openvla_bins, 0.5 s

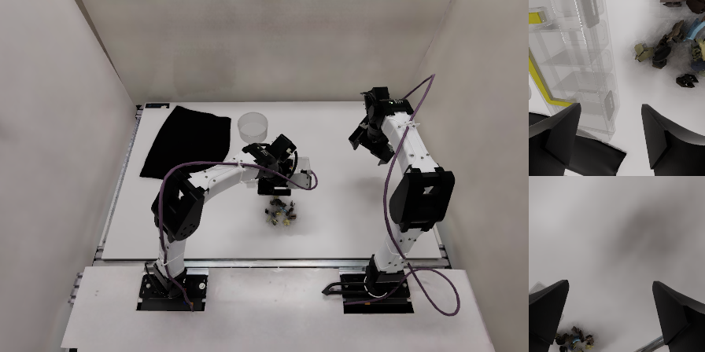R 343 -76 968, 30 24 93, 72 59 -38, 86. L 20 12 1001, 26 22 94, -9 97 -21, 65. Camera 954, -1 -52 -85

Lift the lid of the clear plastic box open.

129 128 128 128 128 128 254 136 148 150 214 131 121 194
